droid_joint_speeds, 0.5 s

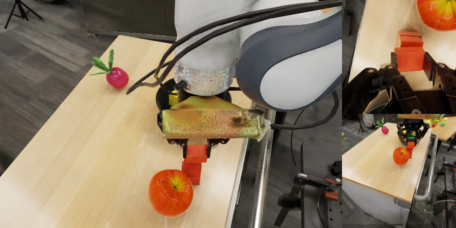R joints -2 -9 9 -142 -1 134 80, 454 52 81, 0 -2 -100, 96 28 0, 38. Camera 389 438 549, 20 -69 -69, -96 -28 0

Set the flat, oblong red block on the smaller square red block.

[-0.04, 0.00, 0.04, 0.00, 0.01, 0.00, -0.01, 1.00]
